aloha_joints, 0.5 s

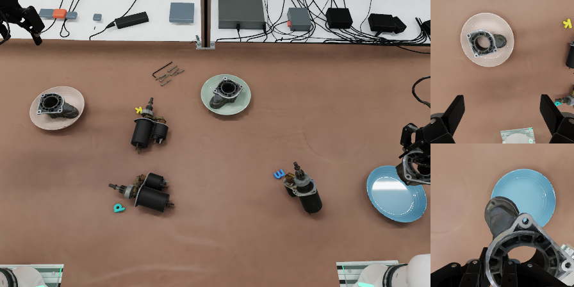R joints -7 -41 2 -160 2 119 49, 317 -553 249, -1 1 -100, -84 -55 0, 22. L joints -2 19 0 -80 2 90 8, 619 499 358, -14 3 -99, -19 -98 -1, 88. Camera -2 -4 951, 46 -3 -89, -1 -100 3
[-0.036, 0.340, -0.005, -1.398, 0.027, 1.575, 0.133, 1.00, -0.125, -0.711, 0.028, -2.791, 0.043, 2.071, 0.863, 0.25]

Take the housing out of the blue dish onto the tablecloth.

[-0.036, 0.340, -0.005, -1.398, 0.027, 1.575, 0.133, 1.00, 0.118, -0.604, 0.285, -2.670, 0.194, 2.083, 0.982, 0.00]
